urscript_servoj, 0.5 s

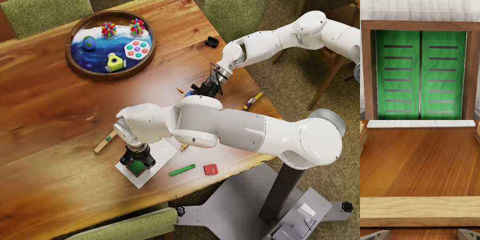R joints -23 -70 -16 -56 58 -10 42, 454 129 18, -2 85 -53, 100 3 0, 43. L joints -22 -51 83 -67 127 9 43, 442 427 18, 0 0 -100, 100 4 0, 64. Camera -33 693 1204, 36 -36 -86, -71 -70 0
servoj([-0.3983, -1.2142, -0.2828, -0.9852, 1.0169, -0.1696, 0.7316]) # right
rq_move(120) # right
servoj([-0.3904, -0.8936, 1.4412, -1.1722, 2.2105, 0.1509, 0.7504]) # left
rq_move(55) # left

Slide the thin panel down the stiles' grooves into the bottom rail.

rq_move(118) # right
servoj([-0.4075, -0.8987, 1.4400, -1.1983, 2.2093, 0.1321, 0.7474]) # left
rq_move(183) # left
